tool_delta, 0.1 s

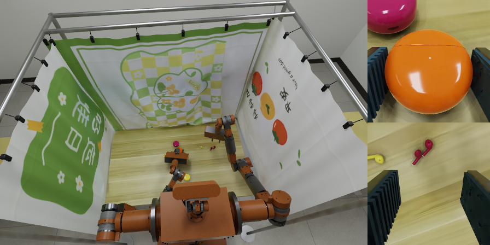R 203 1209 635, 7 99 13, 96 -3 -27, 40. L -55 1372 626, 12 66 74, 99 -4 -12, 48. Camera 1395, -1 84 54, 100 2 0

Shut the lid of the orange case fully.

R500500500500500500499 L497499503500502500457
